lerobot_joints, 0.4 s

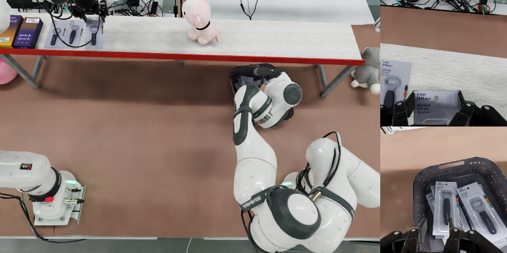R joints -45 -70 94 -158 110 138 -32, 427 -338 134, 56 8 -82, -1 -99 -10, 40. L joints -3 8 -17 -102 11 119 -28, 629 358 340, 20 5 -98, 11 -99 -2, 68. Camera -165 -25 1075, 40 -2 -92, 0 -100 2
{"right_j1.pos": -44.6, "right_j2.pos": -70.3, "right_j3.pos": 93.7, "right_j4.pos": -157.5, "right_j5.pos": 110.3, "right_j6.pos": 137.6, "right_j7.pos": -32.1, "right_grip.pos": 45, "left_j1.pos": -2.6, "left_j2.pos": 8.4, "left_j3.pos": -16.6, "left_j4.pos": -101.5, "left_j5.pos": 10.6, "left_j6.pos": 119.2, "left_j7.pos": -28.4, "left_grip.pos": 77}

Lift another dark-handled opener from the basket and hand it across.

{"right_j1.pos": -51.8, "right_j2.pos": -69.7, "right_j3.pos": 97.7, "right_j4.pos": -155.1, "right_j5.pos": 116.0, "right_j6.pos": 134.5, "right_j7.pos": -36.8, "right_grip.pos": 45, "left_j1.pos": -1.0, "left_j2.pos": 11.8, "left_j3.pos": -16.3, "left_j4.pos": -98.4, "left_j5.pos": 8.8, "left_j6.pos": 121.0, "left_j7.pos": -20.7, "left_grip.pos": 32}
